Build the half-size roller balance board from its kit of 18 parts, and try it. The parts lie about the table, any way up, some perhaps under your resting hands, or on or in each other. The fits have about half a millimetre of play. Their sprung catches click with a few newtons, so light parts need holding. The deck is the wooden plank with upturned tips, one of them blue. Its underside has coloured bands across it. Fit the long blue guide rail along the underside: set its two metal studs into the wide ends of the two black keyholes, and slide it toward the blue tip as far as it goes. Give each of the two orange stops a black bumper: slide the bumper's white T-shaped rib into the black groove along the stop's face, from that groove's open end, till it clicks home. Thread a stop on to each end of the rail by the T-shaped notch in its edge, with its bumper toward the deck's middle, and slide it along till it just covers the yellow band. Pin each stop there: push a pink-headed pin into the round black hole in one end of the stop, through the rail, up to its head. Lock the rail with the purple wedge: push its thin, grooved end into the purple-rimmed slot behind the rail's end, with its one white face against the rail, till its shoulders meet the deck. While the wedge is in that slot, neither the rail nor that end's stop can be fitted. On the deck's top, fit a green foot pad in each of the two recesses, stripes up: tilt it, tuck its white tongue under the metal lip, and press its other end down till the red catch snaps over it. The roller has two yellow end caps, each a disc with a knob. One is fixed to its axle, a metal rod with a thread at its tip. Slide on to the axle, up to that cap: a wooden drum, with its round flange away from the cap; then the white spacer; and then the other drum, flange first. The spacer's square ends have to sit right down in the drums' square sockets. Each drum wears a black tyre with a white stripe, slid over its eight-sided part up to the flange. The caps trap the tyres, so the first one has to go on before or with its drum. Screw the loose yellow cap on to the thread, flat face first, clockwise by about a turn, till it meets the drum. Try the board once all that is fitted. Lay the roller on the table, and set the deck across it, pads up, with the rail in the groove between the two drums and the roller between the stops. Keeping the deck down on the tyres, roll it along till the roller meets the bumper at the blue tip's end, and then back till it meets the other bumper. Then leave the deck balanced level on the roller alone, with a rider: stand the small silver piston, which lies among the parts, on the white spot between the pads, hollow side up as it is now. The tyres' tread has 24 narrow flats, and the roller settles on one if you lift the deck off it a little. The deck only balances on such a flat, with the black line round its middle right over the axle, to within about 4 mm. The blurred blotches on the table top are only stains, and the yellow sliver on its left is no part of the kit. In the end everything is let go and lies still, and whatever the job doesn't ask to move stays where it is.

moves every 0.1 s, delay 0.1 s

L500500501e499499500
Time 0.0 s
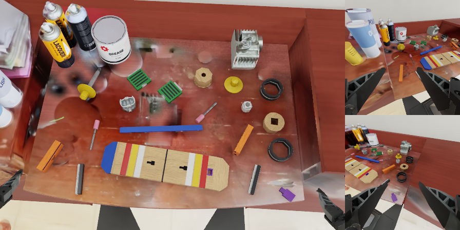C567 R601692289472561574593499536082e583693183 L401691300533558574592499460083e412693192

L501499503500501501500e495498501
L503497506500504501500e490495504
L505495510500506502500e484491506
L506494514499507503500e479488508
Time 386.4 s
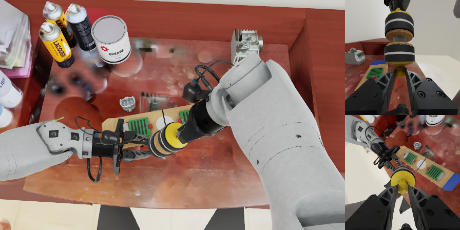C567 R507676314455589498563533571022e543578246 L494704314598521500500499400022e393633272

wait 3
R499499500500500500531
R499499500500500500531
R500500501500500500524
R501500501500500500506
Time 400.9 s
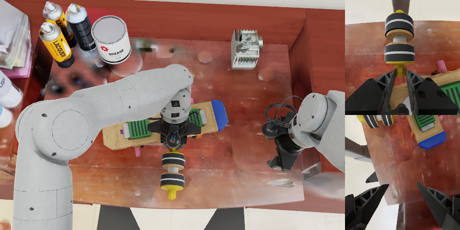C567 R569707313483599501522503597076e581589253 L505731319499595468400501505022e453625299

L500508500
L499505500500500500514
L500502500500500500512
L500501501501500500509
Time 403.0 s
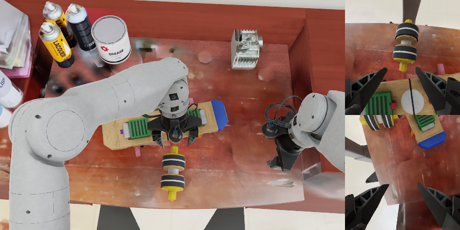C567 R569707313483599501522503597076e581589253 L507725320509594468401504487076e451621298

L497490510499463496500e483480490
L490491517499459497500e481478488
L481491521499456499500e480478486
L471493524500454502500e479478484
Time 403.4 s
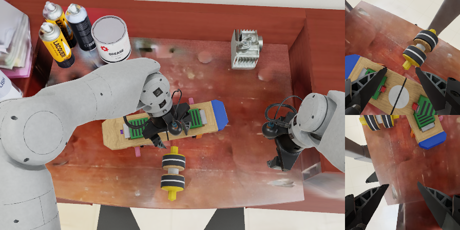C567 R569707313483599501522503597076e581589253 L505721327532592479431508428076e443612293

L463494522499455503500e479479483
L456496518498457504500e480482483
L451498512498461506500e481484483
L452499505497466506500e484486484
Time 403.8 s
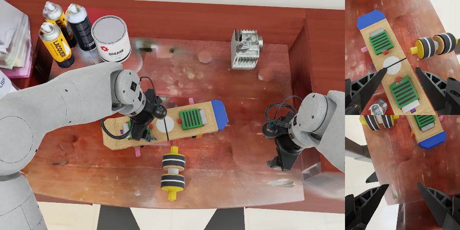C567 R569707313483599501522503597076e581589253 L489720335533595499488503401076e436605287

L458500499496472505500e487489486
L467501496497480505500e490492490
L481500497498489503500e494495493
L493499498499496501500e497498497
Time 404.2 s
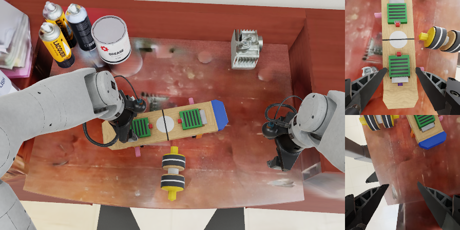C567 R569707313483599501522503597076e581589253 L476721335526596504517500401076e431601283

L498500500
hold
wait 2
R498500506500499500500e498501505
R491501522501495498500e489504519
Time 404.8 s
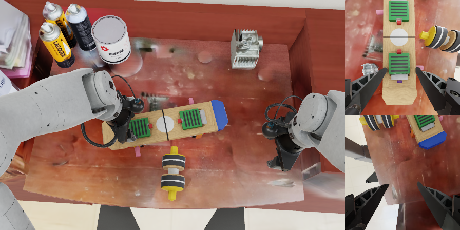C567 R569707313483599501522503598076e579590256 L475720335525597504519499402076e431601283

R476504542502489497500e478510536
R454510553502484499500e469519549
R432518554501482502500e464529554
R415525545500481504500e462537553
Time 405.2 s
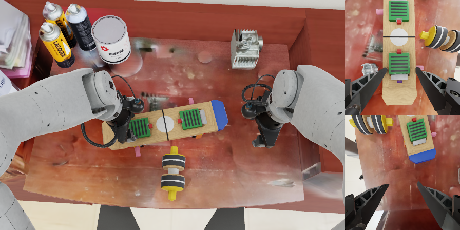C567 R552711333485599500502500600076e570596271 L475720335525597504519499402076e431601283

R409528532499482507500e464540545
R418524517498486509500e471536533
R447516507498492506500e482524519
R479506503499497502500e493511508
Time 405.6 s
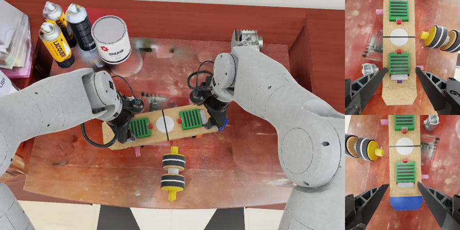C567 R523720343476597495482501598076e560608285 L475720335525597504519499402076e431601283

R497501502
R501500502
R501500501
hold
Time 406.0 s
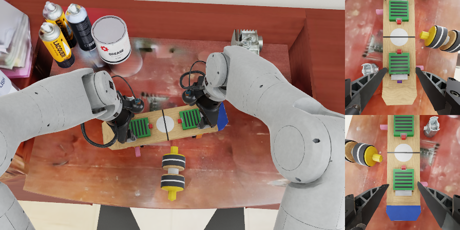C567 R520721343475597494481501598076e558611287 L475720335525597504519499402076e431601283

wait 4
R500505500 L501506501
R498511500 L503511502
R497515500 L504514501
R497513500 L504513501
R498508500 L502509500
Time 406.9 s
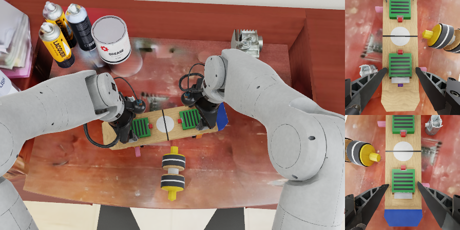C567 R519725344475597494481501598076e558612288 L476724336525597504519500402076e431603285

R499505500 L502505499
R499503500501500500460 L501502500500500501460
R500502500501500500460 L501501500500500501460
R500501499500500500460 L501500500500500500460
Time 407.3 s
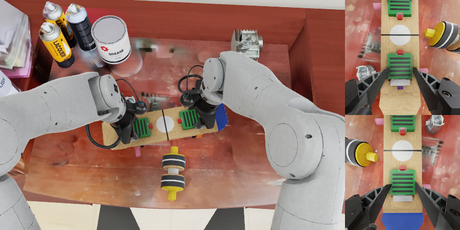C567 R518726344475597495481500598060e557613289 L476726336524597504519499402060e432604286

R500500499500500500460 L501500500500500500460
R500500500500500500460 L501500500500500500460
R500500500500500500460 L501500500500500500460
R500494500 L501494500
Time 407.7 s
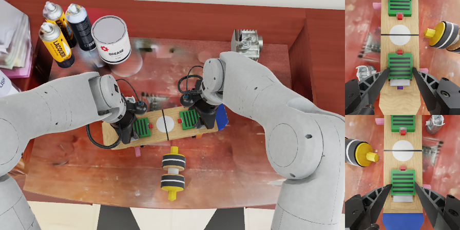C567 R518726344475597495481500598060e557613288 L476726336524597504519499402060e432604286

R500488500 L501488500
R500489500 L501488500
R500488501 L500487501
R500485500 L501485500
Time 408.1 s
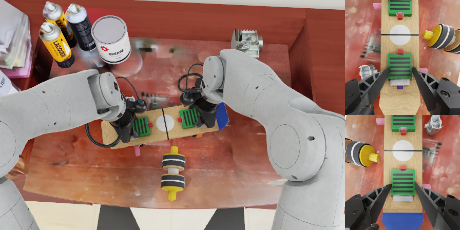C567 R519723343475597495480501598059e557611287 L476723335524597504519499402060e432602284

R500487501 L501487501
R499487501 L500487501
R499486500 L500486500
R499488502 L500488502
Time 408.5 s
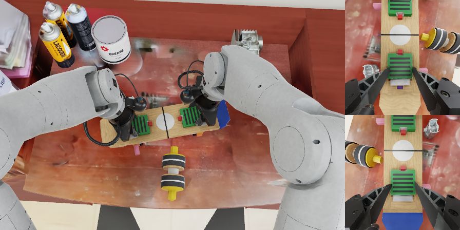C567 R519718343476597495480500598059e558609286 L476718335524597504519499402060e432600282

R500487500 L501487500
R500485498 L501485499
R500487499 L501487500
R501491495500501500490 L501491496501502499490
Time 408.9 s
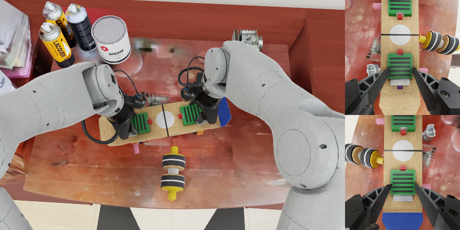C567 R519714343476597495481500598059e558606284 L476714335524597504519499402060e431597280

R502492489500502500490 L502492492
R501493490 L502493493
R502495490500502501490 L502495493500502500490
R502498488500503501490 L502497492500503500490
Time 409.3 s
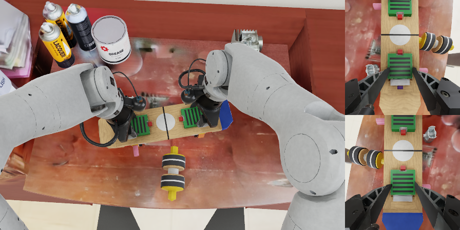C567 R519712339476597495482500598059e559603281 L477712332525597503517499401060e431596278

R502498489 L502498492
R502498488500502500490 L503498491501502499490
R503498487500503500490 L503498491501502499490
R502499488 L502498492500502500490
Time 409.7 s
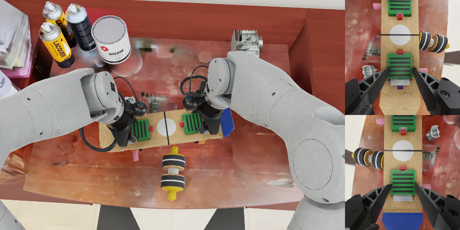C567 R520712334476597496486501599059e561600279 L477712328525597503514499401060e430595276

R502499489500502501490 L502498492501502500490
R503499487501503501490 L503499491501503500490
R503499488 L503499492
R502498488500502500490 L503498492500502499490
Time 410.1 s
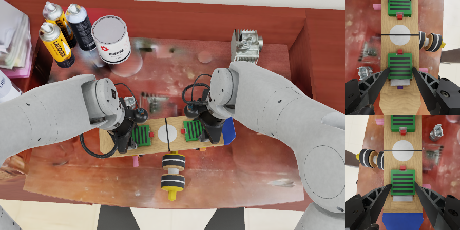C567 R521712329475597497488500599059e563597276 L478712324525597502511499401060e430594275

R502498487500503500490 L503498491500502499490
R502499489 L502499492501502500490
R502499489500502501490 L503499492501502500490
R502499487500503501490 L503498490500503500490
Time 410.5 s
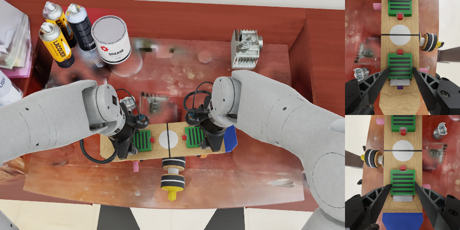C567 R522712324476597498491500600059e565595273 L479712321525597501509499400060e429593274

R502499488 L503498491
R502499489500502500490 L503499491501502499490
R503499488 L503499491501503499490
R502499488500502500490 L503498492
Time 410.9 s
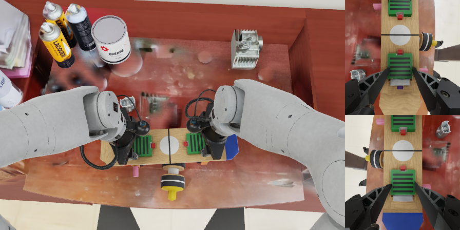C567 R523712319475597498494500600059e566593270 L479712317525597501505500400060e429592272

R502499488500503501490 L503498492500502500490
R502499487501503501490 L503499491
R502499488 L503499491501502499490
R502499489500502500490 L503499492500502499490
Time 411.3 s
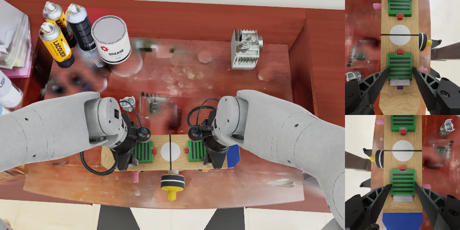C567 R523712314475597499497500600059e568591267 L480713313525597500503499400060e428591271

R502499490 L503499493500502500490
R501499491500502500490 L503499493
R501499492 L502498494501502500490
R501499493 L502498495
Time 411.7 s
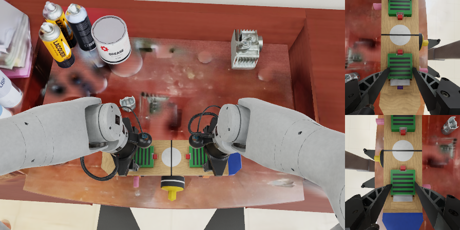C567 R524713309476597500500500600060e569589264 L481713309525597499500499400060e428591270

R501499493500502501490 L502499496500502499490
R501499493 L502499496
R501499494 L502499495
R500499495 L502499496500501500490
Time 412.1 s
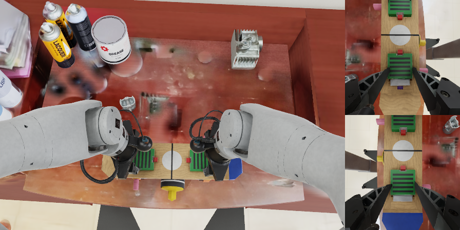C567 R524713307475597500501500600060e570589263 L481713308525597499498499400060e428590270

R500499496501502500490 L501499497
R500499497 L501499498
R500499496 L502498498
R500499497 L502498498501501500490
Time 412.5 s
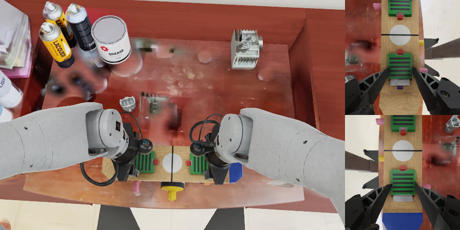C567 R525713305476597501502500600060e570588261 L481713306525597498498499400060e428590269

R500499497 L502499498
R500499497 L501499498
R500499498 L501499498
R500499498500501501490 L501499498500501499490
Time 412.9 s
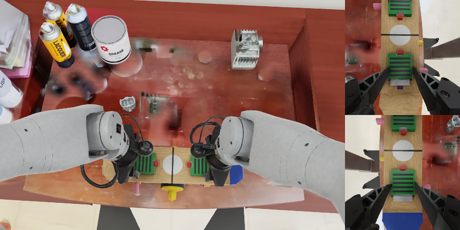C567 R525713304476597501502500600060e570588261 L482713305525597499497499400060e428590269

R500499498 L501499499
R500499497 L501499498
R500499497 L501499498
R500499497500501500490 L501499498500501500490
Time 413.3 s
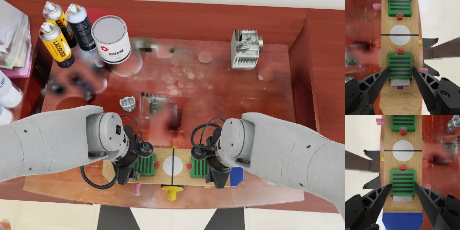C567 R525713302475597501503500600060e571588260 L482713304526597498496499400060e427590269

R500499498 L501499499
R500499497 L501499498
R499499497 L501499498
hold
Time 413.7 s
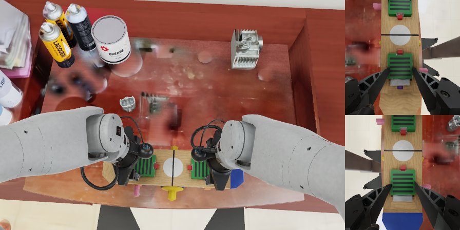C567 R525713301476597501504500600060e571587259 L482713304526597498496499400060e427590268

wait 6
R500501500
R500502501 L501501500
R500503501 L501502501
R500503501 L501503500
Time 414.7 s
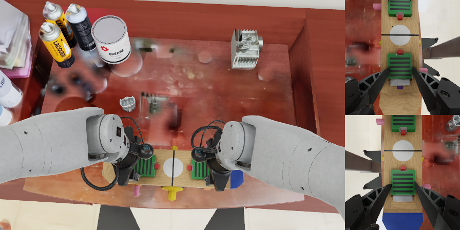C567 R525713301476597501504500600060e571587259 L482713304525597498496499400060e428589268

hold
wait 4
R500501500 L500501500
R500502500 L500502500
R500503500 L500503500
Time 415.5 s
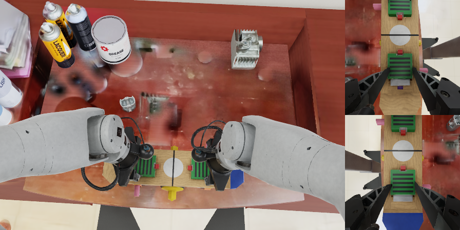C567 R525714302476597501504500600060e571588260 L482714304525597498496500400060e428590269

R500503500 L500503500
R499503500 L500503500
R499502500
R500502500 L500502499
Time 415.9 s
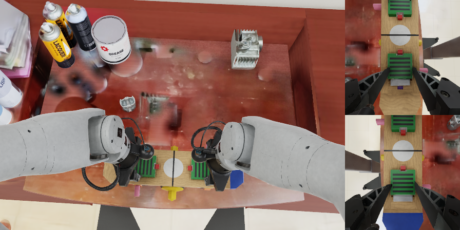C567 R525715302476597501504500600060e571588261 L482715304525597498495499400060e428590270

R500503500 L500502500
R499503499 L500503499
R500503499 L500503499
R500503499 L500503499
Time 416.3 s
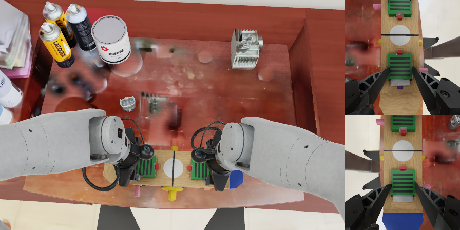C567 R525716302476597501504500600060e571589262 L482716304525597498496500400060e428591270

R500503499 L500502499
R499501499
R500501500
R500500500
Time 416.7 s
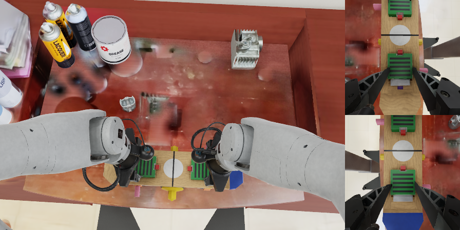C567 R525716302475597501504500600060e571589262 L482716304525597498496500400060e428591271

hold
R500502500 L500502500
R500504499 L500504500
R500506500 L500505500
R499506500 L500506500
R494503499 L494504500
R488503499 L488503500
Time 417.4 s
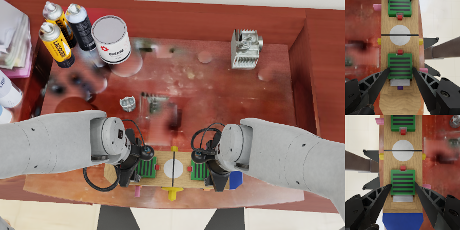C567 R525718302476597501504500600060e571590263 L482718304526597498495500400060e428592272

R483503500 L484503499
R482504500 L483502500
R485504500 L485502500
R490503499 L490501499
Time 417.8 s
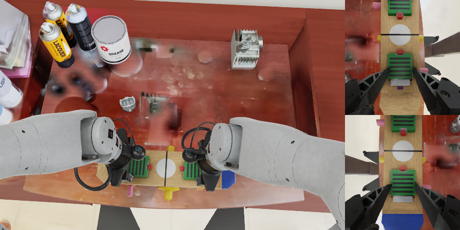C567 R519717302475597501504500600060e568590265 L476718304526597498495500400060e426592270

R488504500 L488501499
R487504500 L487501500
R488503500 L487501499
R488503499 L488501499
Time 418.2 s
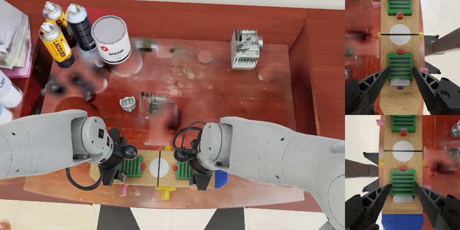C567 R514717302475597501504500600060e565590267 L471718305525597499495500400060e423592268

R489503499 L489501499
R491503500 L490501499
R493503500 L493500499
R493503499 L493500499
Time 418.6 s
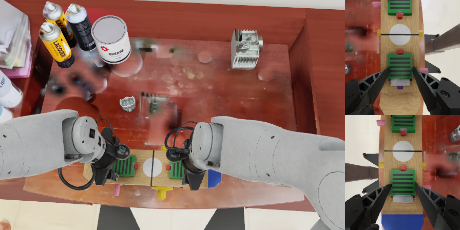C567 R510717303475597501504500600060e563591268 L467718305525597499495500400060e421592267

R494503499 L493501499
R494503499 L494501499
R495503499 L494501499
R496503499 L495500499
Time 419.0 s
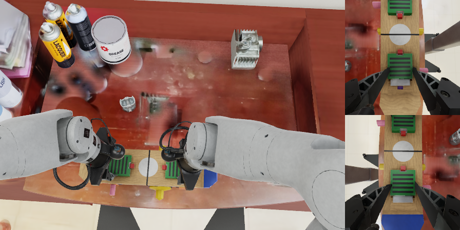C567 R507717303475597501504500600060e561591269 L464718305525597499495500400060e420592266

R496503499 L496500499
R496503499 L496500499
R497503499 L496500499
R497503499 L497500499
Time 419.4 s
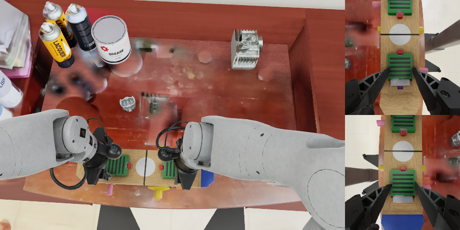C567 R505717303475597501504500600060e560591270 L462718305525597499495500400060e419592265

R497503499 L497501499
R498503499 L497501499
R498503499 L498500499
R498503499 L498500499
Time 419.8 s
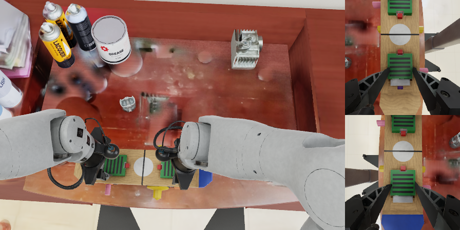C567 R504717303475597501504500600060e559591270 L461718305525597499495500400060e419592265

R498503499 L498500499
R499503499 L498500499
R499503499 L498500499
R498503499 L498500499
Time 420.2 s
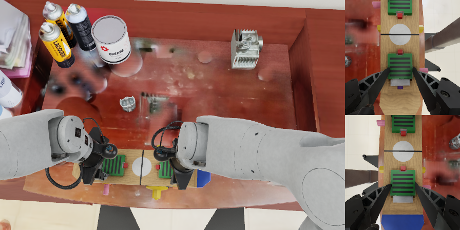C567 R503717303475597501504500600060e559591271 L460718305525597499495500400060e418592264

R498503499 L498500499
R499503499 L498500499
R499503499 L498500499
R500503499
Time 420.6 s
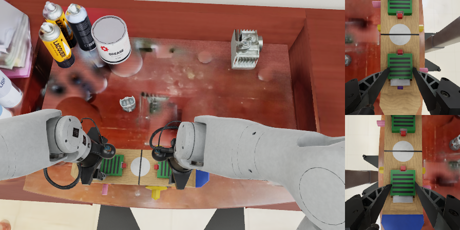C567 R502718303475597501504500600060e558592271 L459718305525597499495500400060e418592264

R500503499
R500503499
R500503499
R500503499
R500503499
R500503499
R500503499
R500503499
R500503499
R500503499
R500502499
R500502499
R506503499 L506500499
R512503499 L512500499
R517502499 L517500500
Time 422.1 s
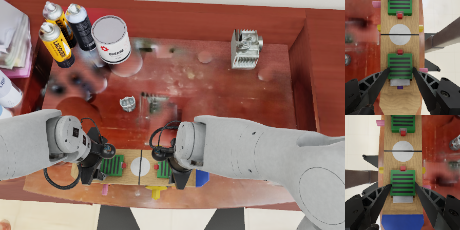C567 R502718303475597501504500600060e558592271 L459718305525597498496499400060e418592264

R518502499 L518501500
R518503499 L518501500
R517503499 L517501500
R513503499 L513501500
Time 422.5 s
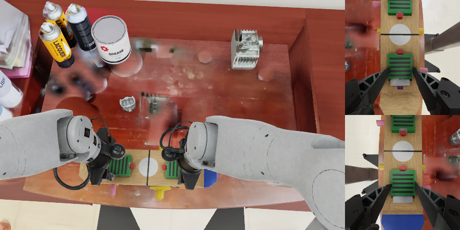C567 R508717303475597501504500600060e562591269 L465718305525597498496499400060e420592266

R513503499 L513501500
R516503499 L516501499
R517502498 L517501500
R518503498 L518501500
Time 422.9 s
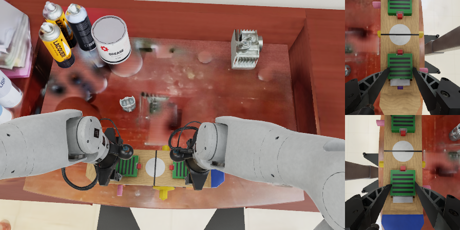C567 R513717303475597501504500600060e565590267 L470718305525597498496499400060e422592268

R517503498 L517501500
R517502498 L516501500
R513502498 L513502500
R512503498 L512502500
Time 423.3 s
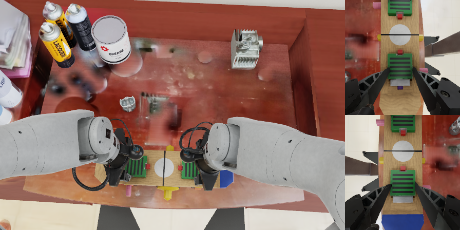C567 R520718302475597501504499600060e568590265 L477718304526597499496500400060e426592270

R514503498 L514502500
R516502498 L516502500
R517502498 L517502500
R516502498 L516502500
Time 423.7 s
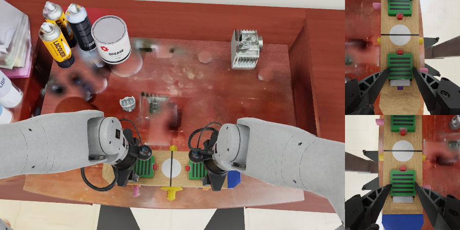C567 R524718302475597502504499600060e570590264 L482718304526597498496499400060e428592272

R516502498 L515502500
R512502498 L511502500
R511502498 L511502500
R513501498 L513502500
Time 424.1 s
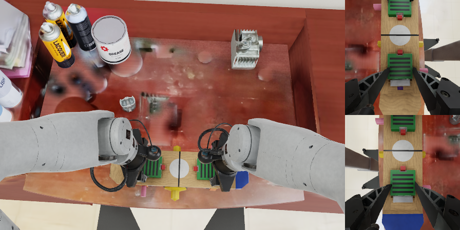C567 R530718302475597502504499600060e573589262 L487718304526597498496499400060e431592274

R516501498 L515503500
R515502498 L515503500
R514502498 L513503500
R513501498 L513502500
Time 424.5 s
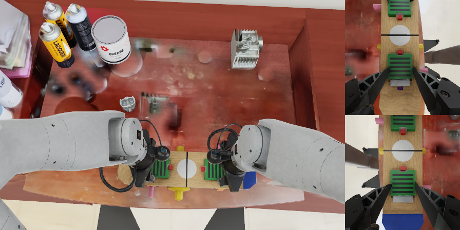C567 R536718302475597502504499600060e575589260 L493717304526597498496499400060e434593276

R512501498 L511503500
R510501498 L510503500
R509501498 L509503500
R509501498 L508503500
